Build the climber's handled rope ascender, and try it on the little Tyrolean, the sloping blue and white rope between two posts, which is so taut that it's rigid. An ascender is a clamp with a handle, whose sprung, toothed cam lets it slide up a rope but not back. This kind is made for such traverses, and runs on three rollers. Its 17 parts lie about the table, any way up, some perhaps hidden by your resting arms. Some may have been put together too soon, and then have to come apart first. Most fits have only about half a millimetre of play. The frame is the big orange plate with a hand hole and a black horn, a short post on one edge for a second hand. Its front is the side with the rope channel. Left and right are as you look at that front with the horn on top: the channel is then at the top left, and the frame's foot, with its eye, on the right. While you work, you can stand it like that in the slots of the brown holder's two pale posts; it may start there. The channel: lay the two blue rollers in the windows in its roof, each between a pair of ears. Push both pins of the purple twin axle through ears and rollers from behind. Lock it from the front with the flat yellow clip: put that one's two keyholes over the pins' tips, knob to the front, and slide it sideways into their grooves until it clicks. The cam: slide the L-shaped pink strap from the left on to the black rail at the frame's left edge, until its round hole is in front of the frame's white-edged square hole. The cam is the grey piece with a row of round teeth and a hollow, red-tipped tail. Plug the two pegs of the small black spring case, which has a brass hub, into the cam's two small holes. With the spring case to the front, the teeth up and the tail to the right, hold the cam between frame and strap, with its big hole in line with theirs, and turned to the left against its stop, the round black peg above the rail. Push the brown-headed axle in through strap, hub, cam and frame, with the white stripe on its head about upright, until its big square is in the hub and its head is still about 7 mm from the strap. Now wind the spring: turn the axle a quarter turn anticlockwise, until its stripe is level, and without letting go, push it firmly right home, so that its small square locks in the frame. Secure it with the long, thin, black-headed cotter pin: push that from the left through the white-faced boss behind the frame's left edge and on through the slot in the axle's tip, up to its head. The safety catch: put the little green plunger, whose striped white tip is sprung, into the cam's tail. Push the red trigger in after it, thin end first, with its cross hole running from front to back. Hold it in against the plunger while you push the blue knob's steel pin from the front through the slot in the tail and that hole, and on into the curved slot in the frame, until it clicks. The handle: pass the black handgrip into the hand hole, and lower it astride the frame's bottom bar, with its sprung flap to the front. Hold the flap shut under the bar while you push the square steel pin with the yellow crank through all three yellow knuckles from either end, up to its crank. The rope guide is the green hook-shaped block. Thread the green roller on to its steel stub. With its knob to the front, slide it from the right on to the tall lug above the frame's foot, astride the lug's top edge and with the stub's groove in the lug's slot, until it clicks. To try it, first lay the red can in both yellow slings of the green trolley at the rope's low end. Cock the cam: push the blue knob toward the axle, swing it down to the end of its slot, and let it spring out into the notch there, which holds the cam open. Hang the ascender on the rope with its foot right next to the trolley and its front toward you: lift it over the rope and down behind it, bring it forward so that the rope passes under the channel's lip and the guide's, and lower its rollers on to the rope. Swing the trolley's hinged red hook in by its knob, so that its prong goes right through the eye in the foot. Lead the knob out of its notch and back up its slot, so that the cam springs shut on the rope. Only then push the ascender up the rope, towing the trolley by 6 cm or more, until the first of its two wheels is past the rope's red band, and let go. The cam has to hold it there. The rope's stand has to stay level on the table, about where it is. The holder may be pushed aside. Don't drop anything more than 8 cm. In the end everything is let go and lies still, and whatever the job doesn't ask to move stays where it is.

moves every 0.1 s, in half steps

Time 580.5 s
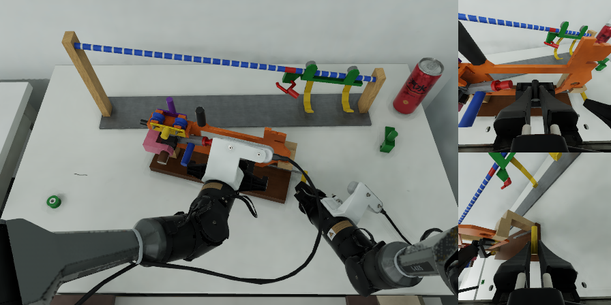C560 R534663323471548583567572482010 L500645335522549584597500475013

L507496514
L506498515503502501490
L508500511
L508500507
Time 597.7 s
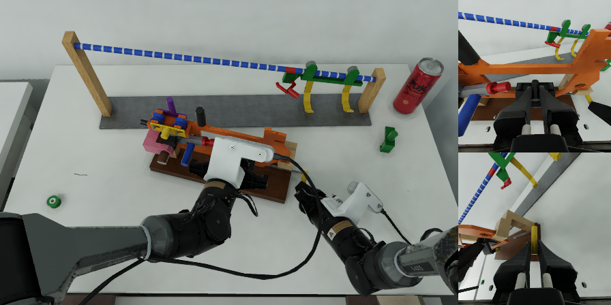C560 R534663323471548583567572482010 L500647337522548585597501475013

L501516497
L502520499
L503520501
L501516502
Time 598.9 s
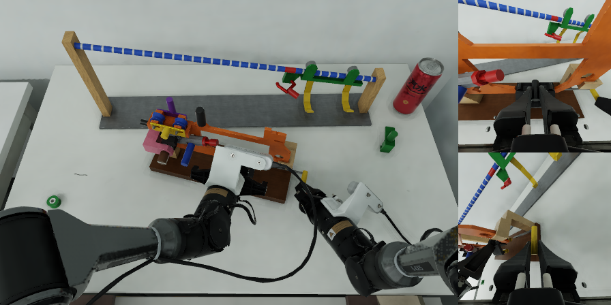C560 R534663323471548583567572482010 L500653337522548585597501474013

R492500502
R485498506
R482498505 L498502501
R480498506 L497500504
R487500505 L497500504500500500514
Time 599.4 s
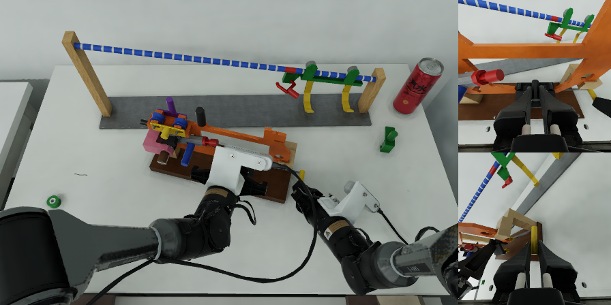C560 R533663323471548583567572482010 L500653337522548585597501474014

R491500505 L496500502500500500513
R493498504 L498500501500500500509
R495498503
R495498503
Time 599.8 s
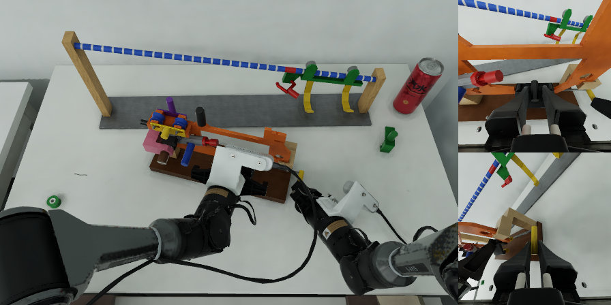C560 R532663323471548583567572482010 L501653337523547585596501474025

R495498503
R495498503 L490496481498498501500
R496498502 L481492460497498504500
L481476456499496498500
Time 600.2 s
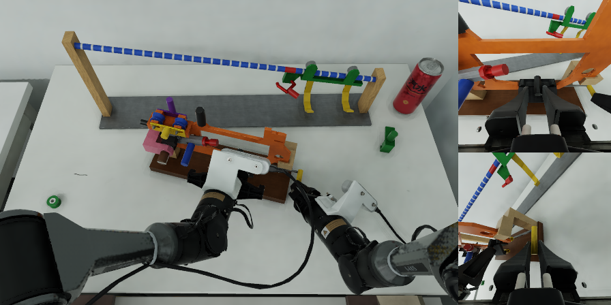C560 R532663324471548583567572482010 L499653335521548585597502475025

L490460460500494491500
L494464476499486480500
L491474487495480473500
L490484494492476468500
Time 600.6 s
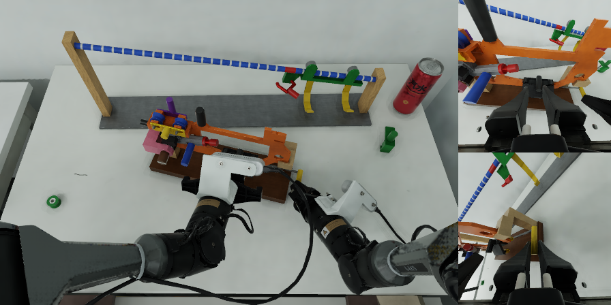C560 R532663324471548583568572482010 L496648331518547586598492483025

L491486496491474462500
L493486495491474462500
L494484494492474459500
L497484495492474459500
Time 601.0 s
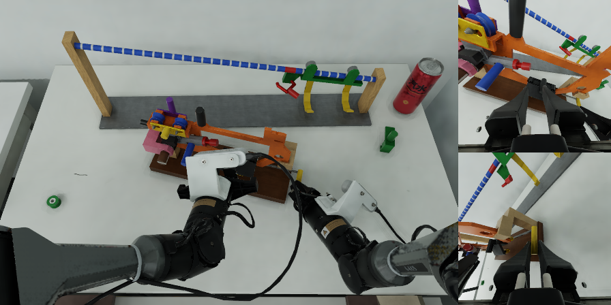C560 R532663324471548583568572482010 L493647330514548587596473500025

L497484495492474459500
L497486495492474459500
L497488495494474458500
L499490494494474458475
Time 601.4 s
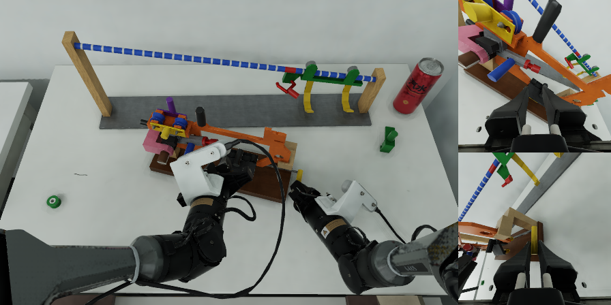C560 R532663324471548583568572482010 L490646330509548587586453517018

L502490495494476458475
L504496495492476459489
L506500499492478459500
L510514506492482464525
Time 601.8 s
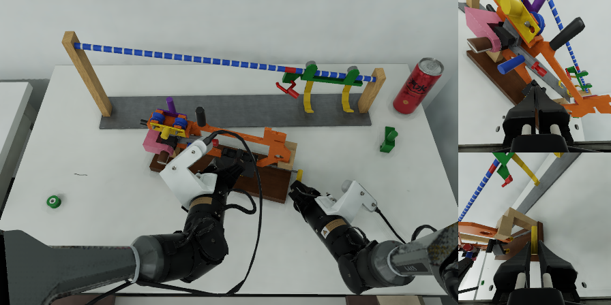C560 R532663324471548583568572482010 L489646330506549587572437530000

L513524511493488470525
L515526510494494480517
L516528509495500491477
L518526509496506497475
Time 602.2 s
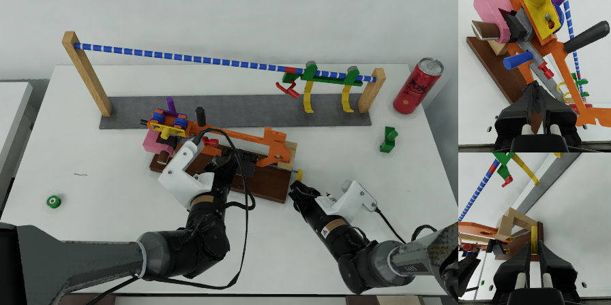C560 R532663324471548583567572482010 L489649331505550586560429537006

L518526509497506499489
L517524507498506501500
L514522506498506501500
L512522505498506501500
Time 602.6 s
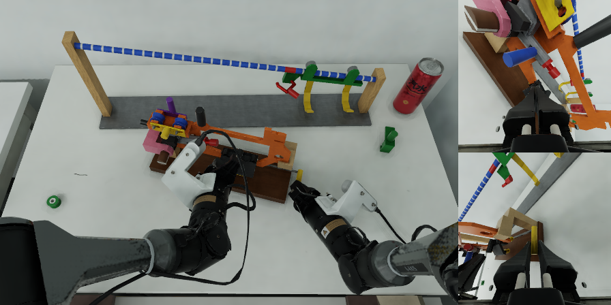C560 R532663324471548583567572482010 L489652333506550586560429537000

L512522505
L511520503
L509516500
L508512498
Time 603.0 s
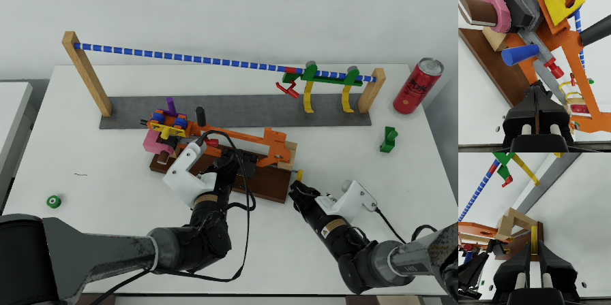C560 R532663324471548583567572482010 L489653334506550586559428537000

L508510498
L507510496497504504500
L507510496497504504500
L507506496
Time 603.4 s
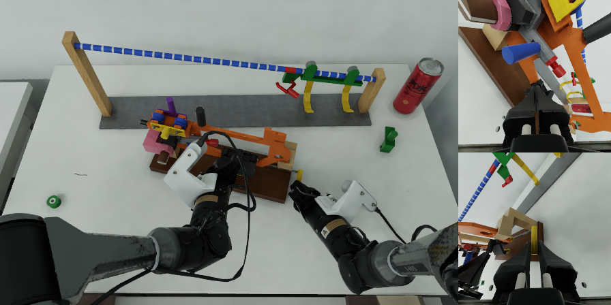C560 R532663324471548583567572482010 L490654334506551586560429537000

L504504500
hold
hold
hold
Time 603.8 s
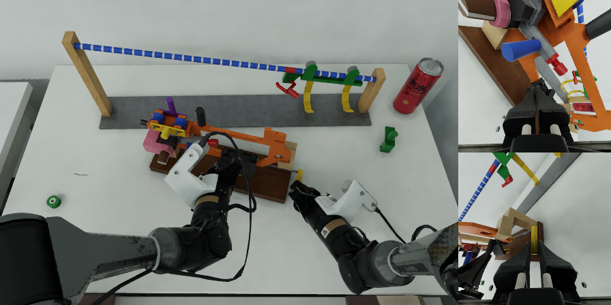C560 R532663324471548583567572482010 L490655333507551586561430537000

hold
hold
L504504507
L505512513
L502520512
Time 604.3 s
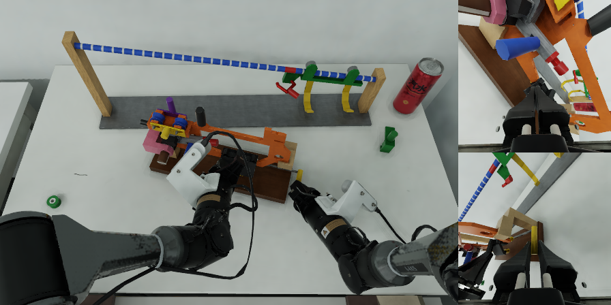C560 R532663324471548583567572482010 L491656335507551586562430536000

L498524508
L500524504
L502522504500500496500
L505520504
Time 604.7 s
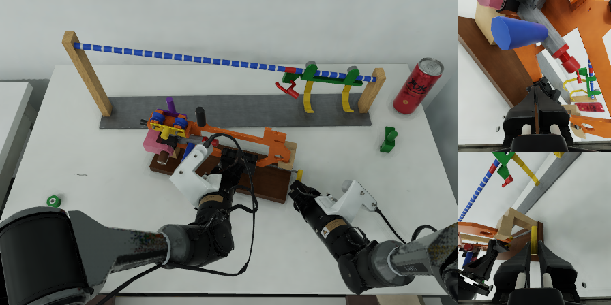C560 R532663324471548583567572482010 L492659336508551586562430536000

L506518503
L506516503
L505516504
L506516506
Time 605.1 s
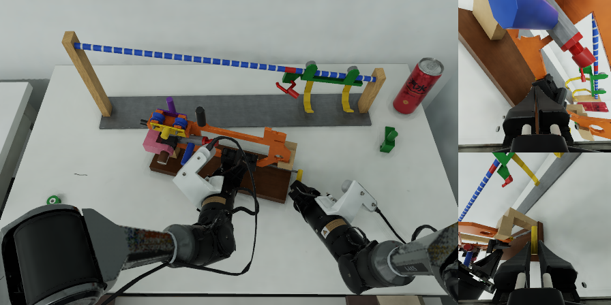C560 R532663324471548583567572482010 L493663336508551585562430536000

L504512507499498498500
L501506506
L498498505
L498494505
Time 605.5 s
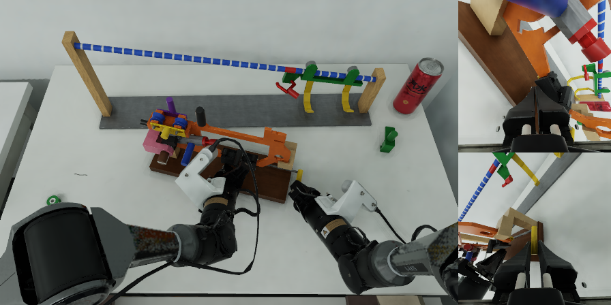C560 R532663324471548583567572482010 L493664336508552585563431536000

L498494505
L498494505
L498494505
L498494505
L498494505
L497496504
L497496504
L497496504
L497496504
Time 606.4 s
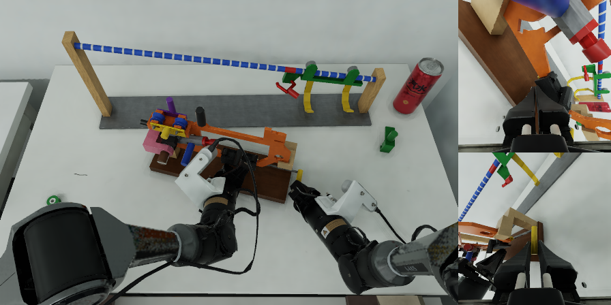C560 R532663324471548583567572482010 L493665336508552585562430537000

L497496504
L499496503
L499496503
L499496503
L499496503
L497496504
R496496502504500500491 L497496504
R492490506509500500491 L499496503
R492492506511502499491 L499496503
R494498506507502496491 L497496504
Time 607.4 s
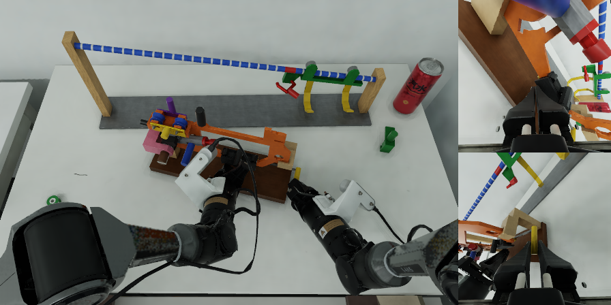C560 R530662324471545585567572485010 L493665336508552585561430537000

R499506503 L497496504
R500512500500500496491 L499496503
R500510500 L499496503
R500508500 L499496503
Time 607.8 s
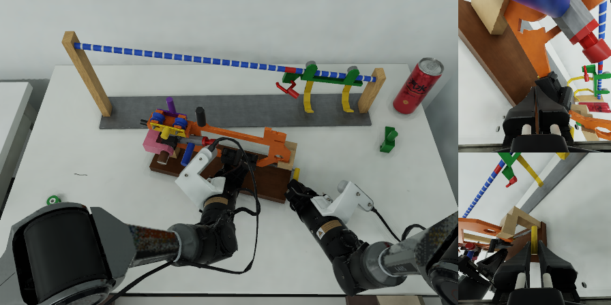C560 R530663324472545585568571485010 L493665336508552585561430537000

R501504502 L499496503
L499496503
L499496503
L497496504
L499496503
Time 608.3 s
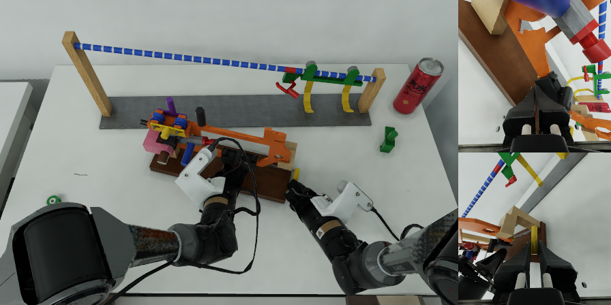C560 R530663324472545585569571485010 L493665336508552585561430537000

L499496503
L499496503
L499496503
L499496503
L499496503
L499496503
L499496503
L499496503
L497496504
L499496503
L499496503
R498498501 L499496503
R495496503503500501491 L499496503
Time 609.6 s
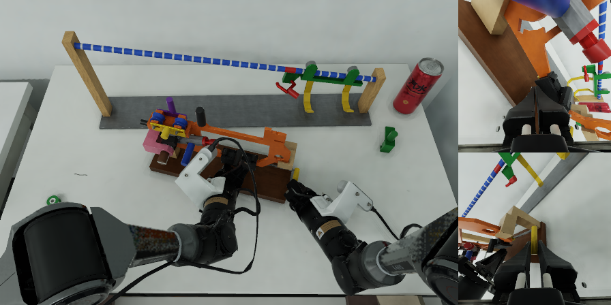C560 R530663325472545585569571485010 L493665336508552585561430537000

R495498503 L499496503
R495498503 L499496503
R496500502502502499491 L499496503
R496502502 L499496503
